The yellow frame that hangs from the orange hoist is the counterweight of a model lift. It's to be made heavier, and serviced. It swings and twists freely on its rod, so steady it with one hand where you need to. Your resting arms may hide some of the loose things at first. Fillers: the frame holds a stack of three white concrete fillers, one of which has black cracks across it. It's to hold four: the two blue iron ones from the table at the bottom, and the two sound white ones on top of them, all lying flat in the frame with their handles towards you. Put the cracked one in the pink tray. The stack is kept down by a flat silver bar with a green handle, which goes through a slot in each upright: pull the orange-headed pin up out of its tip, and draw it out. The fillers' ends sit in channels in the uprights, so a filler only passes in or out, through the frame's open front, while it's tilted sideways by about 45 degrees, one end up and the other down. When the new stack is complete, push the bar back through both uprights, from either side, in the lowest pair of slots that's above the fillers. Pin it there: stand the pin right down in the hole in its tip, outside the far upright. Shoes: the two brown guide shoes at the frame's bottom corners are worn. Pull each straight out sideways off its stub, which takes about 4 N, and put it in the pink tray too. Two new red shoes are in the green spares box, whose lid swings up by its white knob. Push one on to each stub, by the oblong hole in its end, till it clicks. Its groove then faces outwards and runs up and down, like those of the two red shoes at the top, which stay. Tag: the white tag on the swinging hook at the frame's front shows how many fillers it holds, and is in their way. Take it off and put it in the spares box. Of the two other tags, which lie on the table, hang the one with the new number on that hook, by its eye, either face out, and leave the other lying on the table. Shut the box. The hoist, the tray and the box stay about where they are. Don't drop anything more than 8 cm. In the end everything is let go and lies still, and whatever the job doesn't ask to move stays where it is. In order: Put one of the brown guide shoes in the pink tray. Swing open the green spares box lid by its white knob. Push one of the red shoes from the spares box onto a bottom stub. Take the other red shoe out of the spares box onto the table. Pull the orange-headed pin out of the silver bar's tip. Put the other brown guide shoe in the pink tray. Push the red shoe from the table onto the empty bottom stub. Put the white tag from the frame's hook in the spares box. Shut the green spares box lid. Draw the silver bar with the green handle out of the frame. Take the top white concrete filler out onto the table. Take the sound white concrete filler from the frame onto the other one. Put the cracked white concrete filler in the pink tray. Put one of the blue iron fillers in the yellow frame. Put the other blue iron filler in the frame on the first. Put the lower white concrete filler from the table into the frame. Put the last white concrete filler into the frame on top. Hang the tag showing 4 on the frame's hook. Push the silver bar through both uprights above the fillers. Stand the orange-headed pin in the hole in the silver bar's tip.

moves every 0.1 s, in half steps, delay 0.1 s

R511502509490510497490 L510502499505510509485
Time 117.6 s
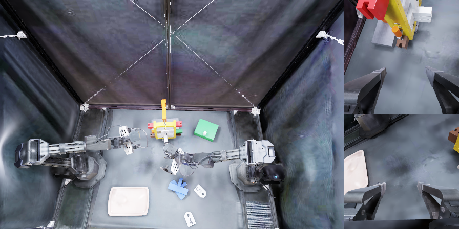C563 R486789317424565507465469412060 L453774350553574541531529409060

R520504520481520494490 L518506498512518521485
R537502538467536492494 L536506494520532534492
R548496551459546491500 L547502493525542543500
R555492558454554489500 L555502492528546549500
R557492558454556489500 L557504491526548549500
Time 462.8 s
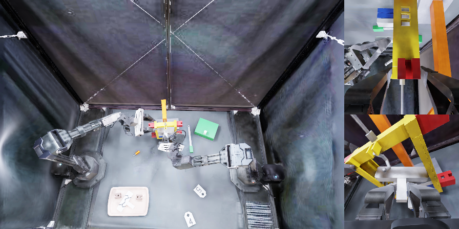C563 R490779358471540587412452493018 L478762363577564507491500600042

R500504498501500490490
R500504498501500488490
R500506498501500488490
R500506498501500488490
R500506496501500488490
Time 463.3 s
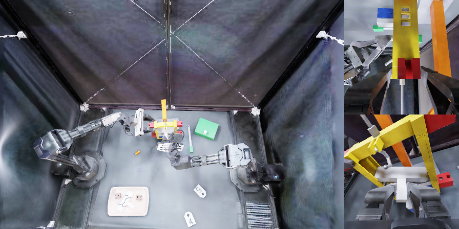C563 R490780358475542587408460493018 L478762363577564507491500600042

R500504496501500488490
R500502498501500490490
R500504496501500490490
R498502496501498490490
R498504496501498488490
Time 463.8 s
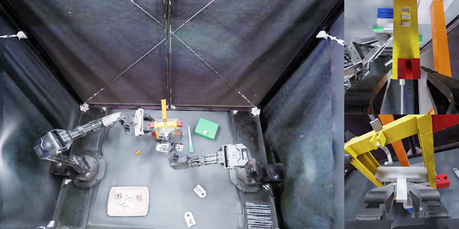C563 R491781358479544587405469493018 L478762363577564507491500600042

R498506496501498488490
R496506496501500488490
R496502496501500490490
R496502496501498490490
R495504494501498490490
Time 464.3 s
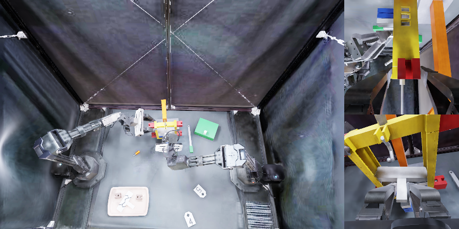C563 R491782358483545588403477493018 L478762364577564507491500600042

R495506494501498488490
R495504494501498488490
R495504493501498490490
R495504493501498490490
R493504495501498490490
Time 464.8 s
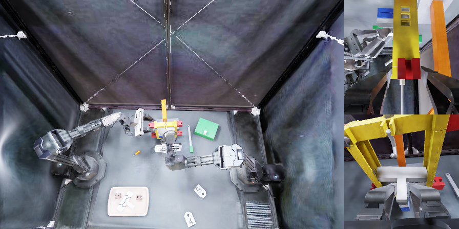C563 R491784358488546588401487493018 L478762364577564507491500600042

R493504495501498490490
R493502493501498490490
R495506493499498490490
R495506494501498490490
R495504494501498490490
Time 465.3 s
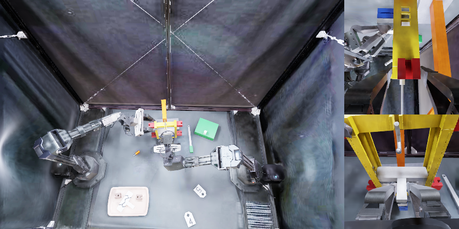C563 R491785358492546588400496493018 L478762364577564507491500600042

R495506494501498490490
R495510493499498490490
R495512493499498492490
R500502498500500498490
R502494504500498502490
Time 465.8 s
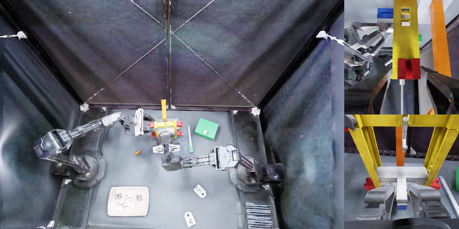C563 R490786358495546589400503493018 L478762364577564507491500600042

R502496504
R502496504
R502496502
R502496502
R502496502
R502496502
R502496502
R500494502
R502496502
R502496502
R500494502
R500496500498500502517
R502496502500500502517
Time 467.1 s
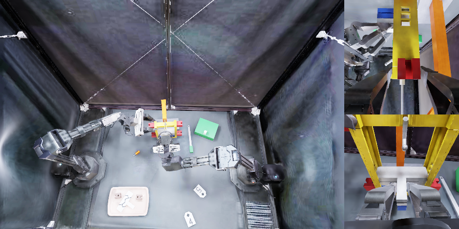C563 R490786358495545589400503493019 L478762364577564507491500600042

R502496502500500502514
R504494504
R504494504
R504494502
R504494504
R504484483
R506474461
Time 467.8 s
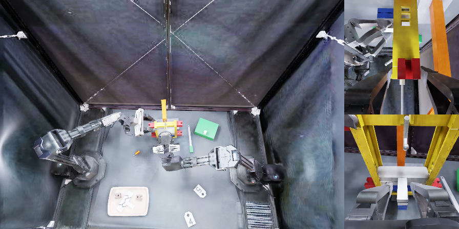C563 R490786358495545589400503492033 L478762364577564507491500600042

R501472436502486498526
R497472420504470496526
R490486415507448491514
R488496417511434489500
R487504419513426486500
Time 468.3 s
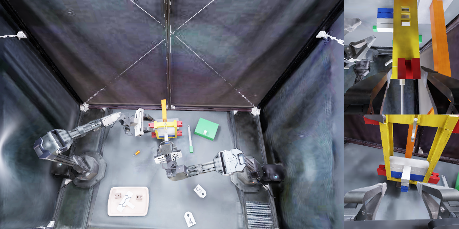C563 R489785341473543586406510466059 L478762364577564507491500600042

R489510421512422485500
R493512422512422485500
R495514422512424483500
R501518419512424481500
R503518417512424479500
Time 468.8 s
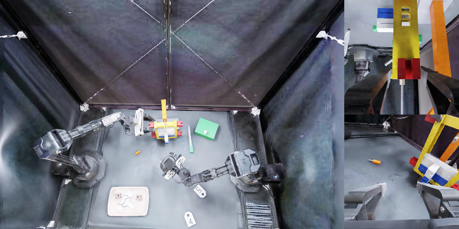C563 R487788323434542562444527422059 L478762364577564507491500600042

R508518414513426476500
R512520414513426476500
R518520411513426472500
R522522409513426470500
R528520412510430467500
